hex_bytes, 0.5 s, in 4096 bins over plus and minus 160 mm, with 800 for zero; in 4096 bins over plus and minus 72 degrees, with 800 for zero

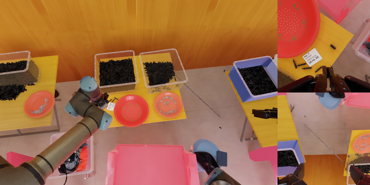R 545 707 285, -2 87 49, -100 1 -6, 88. L -235 999 447, 1 100 10, -77 7 -63, 6. Camera 1129, 0 88 47, 100 0 0

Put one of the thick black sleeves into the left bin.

80080080080080080000033A35372A89A783A46FFF
